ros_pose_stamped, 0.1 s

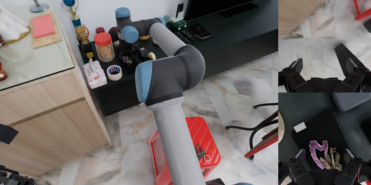R 874 -282 192, 0 0 -100, -44 -90 0, 75. L 331 248 453, 0 2 -100, -68 -74 -1, 85. Camera 155 8 859, 52 -28 -81, -47 -88 0
right_pose: {position: {x: 0.8738, y: -0.2822, z: 0.1924}, orientation: {x: 0.975, y: -0.224, z: -0.001, w: 0.002}}
right_gripper: {position: 0.0746}
left_pose: {position: {x: 0.3310, y: 0.2480, z: 0.4528}, orientation: {x: -0.932, y: 0.362, z: 0.003, w: 0.009}}
left_gripper: {position: 0.0850}

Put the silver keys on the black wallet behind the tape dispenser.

right_pose: {position: {x: 0.8728, y: -0.2823, z: 0.1964}, orientation: {x: 0.975, y: -0.224, z: -0.003, w: 0.002}}
right_gripper: {position: 0.0750}
left_pose: {position: {x: 0.3309, y: 0.2480, z: 0.4527}, orientation: {x: -0.932, y: 0.362, z: 0.003, w: 0.009}}
